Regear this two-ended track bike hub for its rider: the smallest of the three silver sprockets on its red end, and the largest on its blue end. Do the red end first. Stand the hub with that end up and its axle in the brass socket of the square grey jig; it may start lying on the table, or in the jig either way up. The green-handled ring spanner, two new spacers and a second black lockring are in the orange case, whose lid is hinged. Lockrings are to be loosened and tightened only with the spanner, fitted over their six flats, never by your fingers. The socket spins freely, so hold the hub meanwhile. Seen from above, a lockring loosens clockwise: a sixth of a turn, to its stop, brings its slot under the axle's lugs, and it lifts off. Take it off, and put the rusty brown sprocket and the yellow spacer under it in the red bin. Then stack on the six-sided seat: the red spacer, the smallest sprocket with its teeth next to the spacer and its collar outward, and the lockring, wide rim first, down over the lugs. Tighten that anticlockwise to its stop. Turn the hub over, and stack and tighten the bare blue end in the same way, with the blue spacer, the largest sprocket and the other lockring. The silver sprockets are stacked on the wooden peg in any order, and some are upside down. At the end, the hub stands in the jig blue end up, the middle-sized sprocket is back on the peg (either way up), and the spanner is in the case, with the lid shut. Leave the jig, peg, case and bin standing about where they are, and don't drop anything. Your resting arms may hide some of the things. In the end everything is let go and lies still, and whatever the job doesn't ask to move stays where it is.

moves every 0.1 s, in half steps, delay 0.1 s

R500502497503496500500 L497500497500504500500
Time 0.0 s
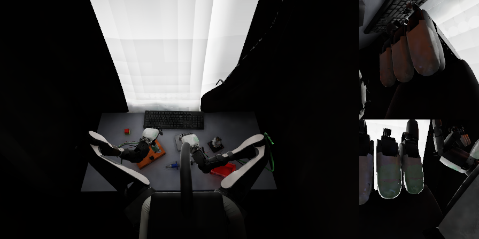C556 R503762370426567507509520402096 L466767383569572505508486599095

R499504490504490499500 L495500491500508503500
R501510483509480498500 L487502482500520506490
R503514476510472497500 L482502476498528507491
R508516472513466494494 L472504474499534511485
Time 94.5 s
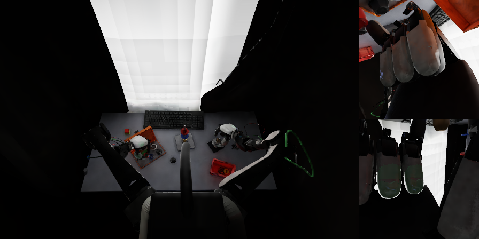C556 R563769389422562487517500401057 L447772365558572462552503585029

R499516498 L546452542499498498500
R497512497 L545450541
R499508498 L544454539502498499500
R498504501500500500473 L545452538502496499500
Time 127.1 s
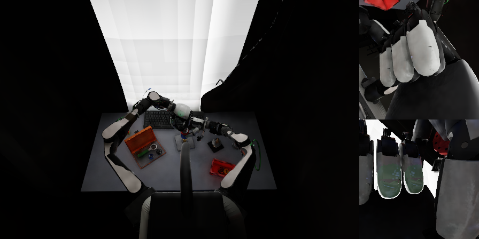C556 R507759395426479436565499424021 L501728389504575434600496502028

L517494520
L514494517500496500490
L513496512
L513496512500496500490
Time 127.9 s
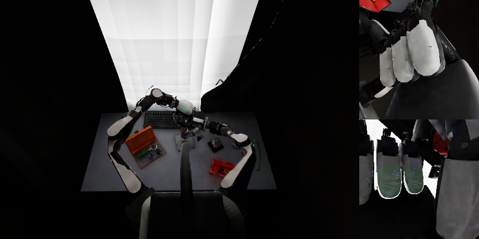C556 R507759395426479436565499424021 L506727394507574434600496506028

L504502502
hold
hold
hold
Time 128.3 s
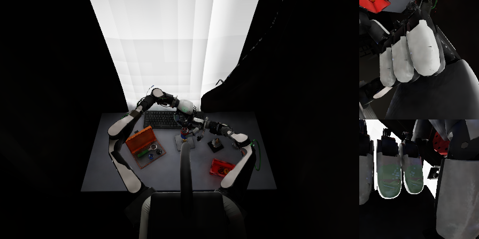C556 R507759395426479436565499424021 L506727395507574433600496506028

hold
L500502500501496502490
L500502500501492502490
L499504498501484502490
L497508497501476502490
L496512501503480500490
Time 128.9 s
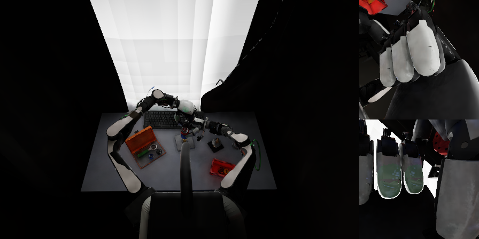C556 R507759395426479436565499424021 L507728394511574434599497514028

L494514500501486502490
L494514500500492500490
L497512500
L499510498
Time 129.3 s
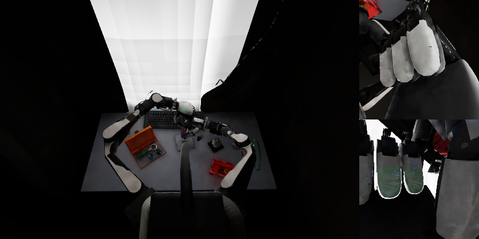C556 R507759395426479436565499424021 L507730394516575436598498522028

L500508500
L500510500
L498512501
L500520500
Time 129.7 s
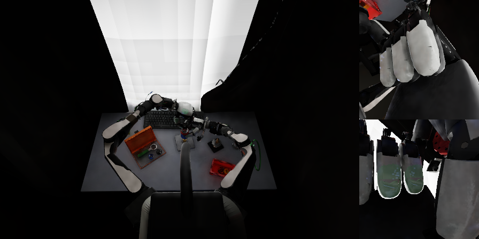C556 R507759395426479436565499424021 L507732394516575436598497522028

L500524500
L500518500
L500516500
L500516500
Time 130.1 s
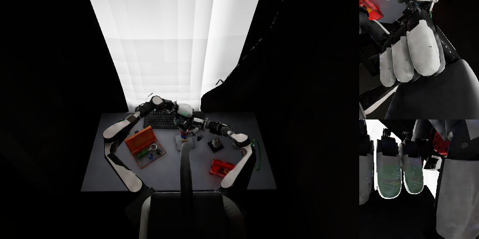C556 R507759395426479436565499424021 L507736394517575436598497522028

L500518500
L500512500
L500510500500502500490
L498510501500506500490
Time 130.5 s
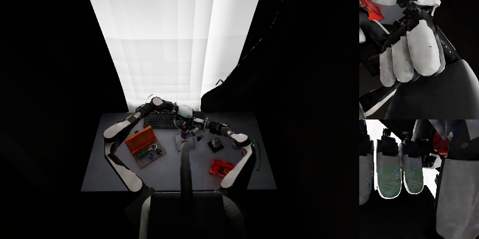C556 R507759395426479436565499424021 L507738394517575436597497522028

L498508501498510501490
L500508500500514503490
L500508500501516502490
L500506500501518502490
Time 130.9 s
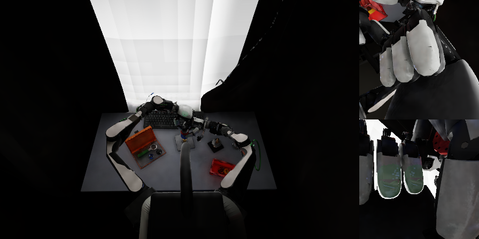C556 R507759395426479436565499424021 L507738395513574434599497516028

L500506500501516502490
L501506502501516502490
L501504502500514500490
L501504502500512500490
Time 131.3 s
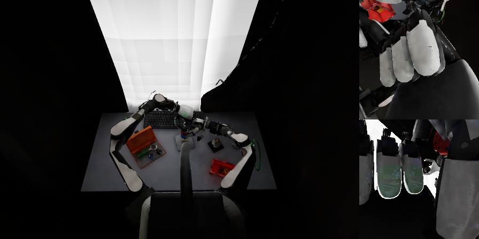C556 R507759395426479436565499424021 L507739395505575434600497504028

L500504500500504500490
L500504500500496500490
hold
L498504501500494503490
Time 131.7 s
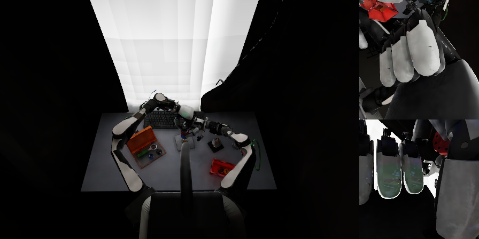C556 R507759395426479436565499424021 L507740395503575434600497502028

hold
hold
hold
hold
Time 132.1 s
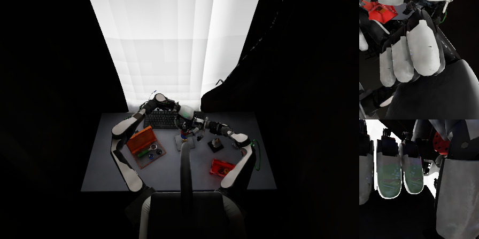C556 R507759395426479436565499424021 L507740395504575434600498503028

L500500500502500499507
hold
hold
hold
hold
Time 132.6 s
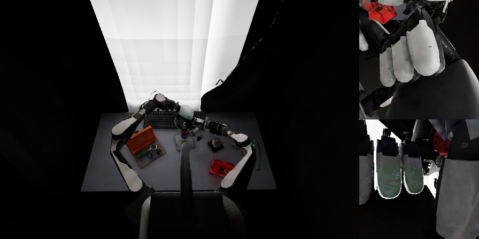C556 R507759395426479436565499424021 L507740395504575434600498504028

L500500500500500500514
L500500500500500500508
L500498500500500500512
L500498500500500500512
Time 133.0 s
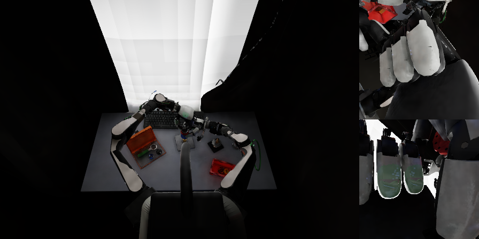C556 R507759395426479436565499424021 L507740395504575434600498504029

L500486500500500500513
L499474498500500500510
L500456500500500500508
L499444498499500498506
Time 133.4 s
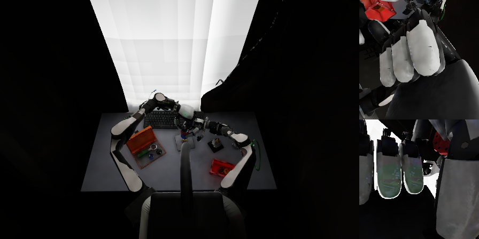C556 R507759395426479436565499424021 L507737395504575434600498504037

L494458487499494493500
L488476473501488489500
L471510459497478487500
L460532453494472484500
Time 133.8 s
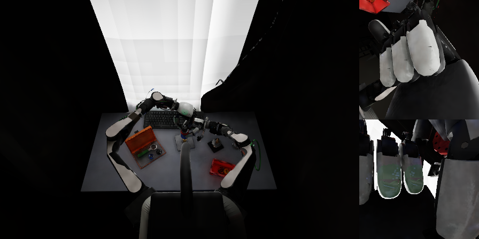C556 R507759395426479436565499424021 L507730391512574434599492509038

L447548456493466485500
L439550462492462488500
L434548472494458492500
L432546476492458494500
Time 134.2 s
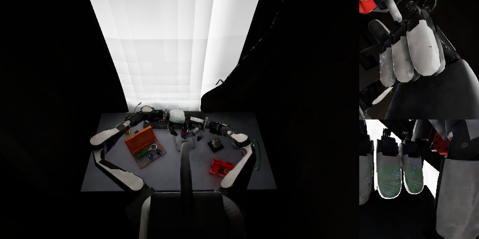C556 R507759395426479436565499424021 L499738384533571438594482529038

L431544480490458498500
L430542483487456500500
L433540489490458503496
L434538487488458505500
